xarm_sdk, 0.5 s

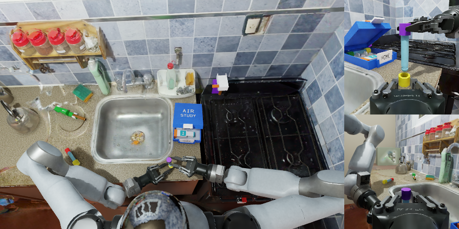R 279 -17 132, 34 94 -10, 94 -34 1, 22. L 281 -19 16, 48 -85 -21, -87 -49 0, 27. Camera 21 -42 1143, 43 1 -90, -3 -100 -2
right.set_servo_cartesian([279.4, -17.0, 131.7, 172.5, -84.5, 77.7])
right.set_gripper_position(183)
left.set_servo_cartesian([281.0, -19.5, 16.0, 178.7, -77.9, -59.4])
left.set_gripper_position(223)

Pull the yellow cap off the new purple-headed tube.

right.set_servo_cartesian([279.3, -17.0, 131.8, 172.2, -84.4, 77.9])
right.set_gripper_position(0)
left.set_servo_cartesian([280.0, -17.3, 15.1, 179.8, -77.6, -60.6])
left.set_gripper_position(349)
